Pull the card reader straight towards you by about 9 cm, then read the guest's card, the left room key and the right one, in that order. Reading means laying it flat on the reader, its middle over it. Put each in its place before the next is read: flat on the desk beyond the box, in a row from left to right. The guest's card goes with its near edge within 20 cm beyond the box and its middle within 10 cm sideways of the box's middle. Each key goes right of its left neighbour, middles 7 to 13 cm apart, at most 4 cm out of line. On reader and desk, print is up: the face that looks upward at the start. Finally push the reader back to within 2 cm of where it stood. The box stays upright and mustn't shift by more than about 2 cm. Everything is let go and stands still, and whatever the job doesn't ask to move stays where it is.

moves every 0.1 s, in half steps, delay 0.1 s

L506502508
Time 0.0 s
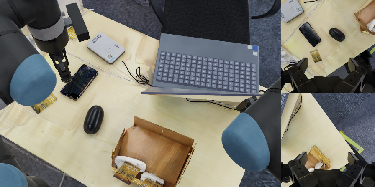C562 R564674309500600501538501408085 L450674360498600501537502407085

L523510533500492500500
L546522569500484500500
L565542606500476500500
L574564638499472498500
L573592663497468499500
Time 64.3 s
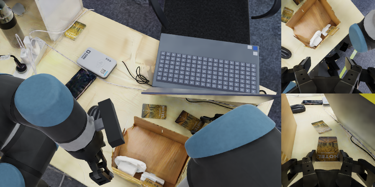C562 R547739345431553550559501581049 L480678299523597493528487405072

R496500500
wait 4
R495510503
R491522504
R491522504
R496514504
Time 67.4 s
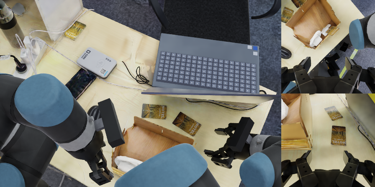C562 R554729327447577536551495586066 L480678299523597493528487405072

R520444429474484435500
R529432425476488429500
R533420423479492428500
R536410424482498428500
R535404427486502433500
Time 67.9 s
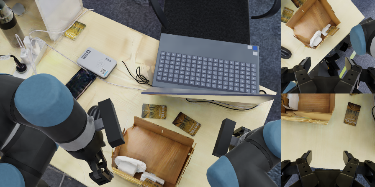C562 R560715310492599515537489592066 L480678299523597493528487405072

R531406433490506440500
R524416441495506449500
R517434453498506461500
R508458471499504476500
R503482487499502489500
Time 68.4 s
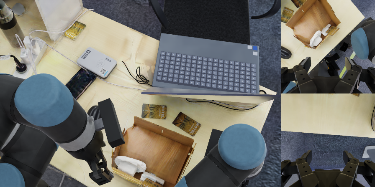C562 R566696297533594509534480592066 L480678299523597493528487405072

R500496496
hold
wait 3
L505502497499498503500
L519512493496490509500
L539528485492476515500
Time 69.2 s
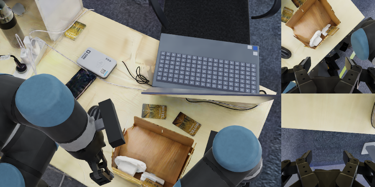C562 R566695296536593508534479592066 L480678298522597493529487405072

L559548479489462523500
L572568479488452529500
L581586484486446534500
L582600490486442534500
L576610495486442534500
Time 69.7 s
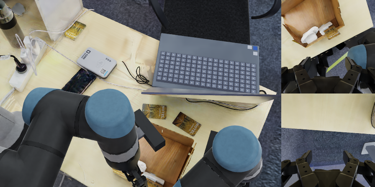C562 R566695296536593508534479592066 L494692294504599489560488421072

L566612503488446533500
L553604507488452530500
L539584507492462524500
L523554506496474513500
L511524504498488505500
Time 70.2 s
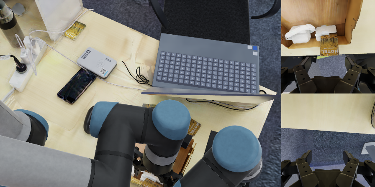C562 R566695296536593508534479592066 L507715294487597479586500449072

L504504503
hold
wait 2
L499510498
L497522495
L495532494
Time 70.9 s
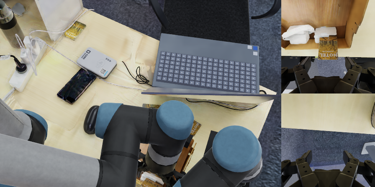C562 R566695296536593508534479592066 L508717295487597478588501452072

L494534492
L494534492
L494528492
L496518496
L496512496
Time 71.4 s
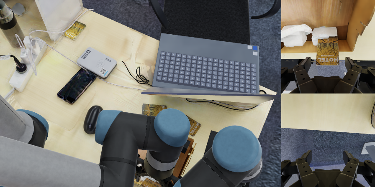C562 R566695296536593508534479592066 L507724293487597478588500452072

L496508497
L496506497
L497502499500500500470
L497502499500500500470
L497502499500500500470
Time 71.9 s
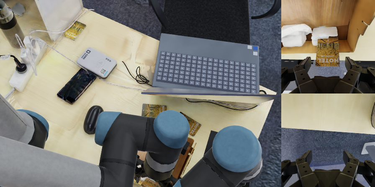C562 R566695296536593508534479592066 L507725293487597478588501452064

L500500500500500500485
L500500500500500500493
L500498500500500500493
L494482492500500500493
L490466485
L471438483
